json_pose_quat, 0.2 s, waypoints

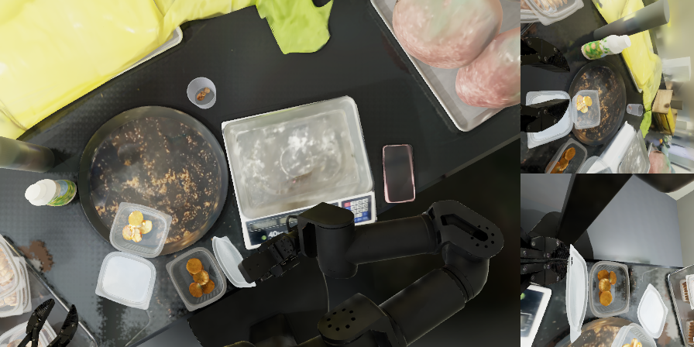R 159 -95 130, -22 56 -80, 98 14 -17, 0. L 285 331 217, 62 -53 -58, -65 -76 0, 43. Camera 319 -188 1396, 5 -2 -100, -42 -91 0
{"right": {"position": [0.159, -0.095, 0.130], "rotation": [0.285, -0.640, -0.700, -0.141], "gripper": 0.000}, "left": {"position": [0.285, 0.331, 0.217], "rotation": [0.158, 0.833, -0.305, 0.433], "gripper": 0.043}}

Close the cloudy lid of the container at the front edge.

{"right": {"position": [0.165, -0.044, 0.150], "rotation": [0.270, -0.635, -0.714, -0.117]}, "left": {"rotation": [0.159, 0.833, -0.305, 0.433], "gripper": 0.044}}
